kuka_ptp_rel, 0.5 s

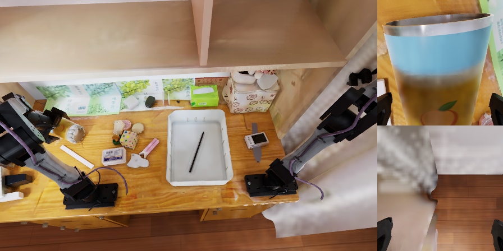R joints -56 109 128 -91 -22 -52, 270 -636 309, 47 -3 -88, -1 -100 3, 90. L joints 39 98 61 -46 19 -23, 281 507 73, 29 -18 -94, 82 -45 34, 90. Camera -202 -12 858, 50 -3 -86, -6 -100 0

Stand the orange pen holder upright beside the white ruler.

L: PTP_REL {A1 -1.72, A2 6.20, A3 1.60, A4 0.88, A5 -0.02, A6 -0.03}
